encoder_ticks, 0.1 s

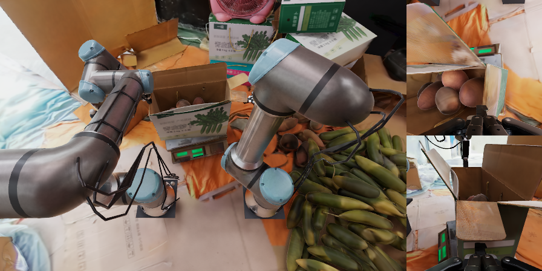R joints 49 -81 121 -78 -47 28, 412 -165 328, 2 90 -44, 100 -2 0, 0. L joints 92 -103 126 -117 -113 -9, 379 265 379, 7 -38 -92, -17 91 -39, 0. Camera -198 5 1128, 47 3 -88, 1 -100 -2
2601,1130,3429,1164,1517,2363,0,3090,876,3482,721,767,1943,0

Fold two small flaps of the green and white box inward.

2603,1150,3413,1155,1522,2369,40,3091,877,3481,726,771,1943,0
